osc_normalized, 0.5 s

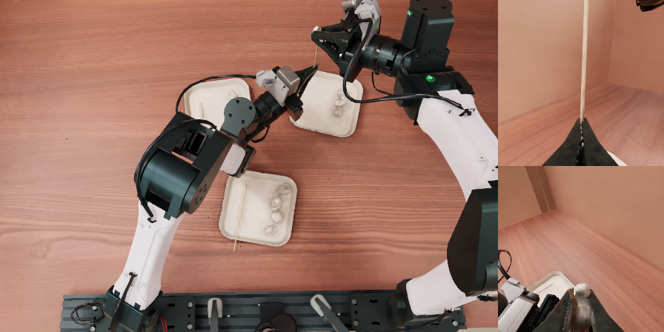R 457 -89 265, 52 81 -26, 82 -56 -12, 11. L 459 -91 147, 59 -79 20, -80 -60 -1, 1. Camera 19 28 894, 31 1 -95, -2 -100 -2

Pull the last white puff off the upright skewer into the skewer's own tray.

[-0.152, -0.193, 0.065, -0.047, 0.014, 0.005, 0.86, -0.007, -0.013, 0.000, 0.003, 0.007, -0.013, 1.00]
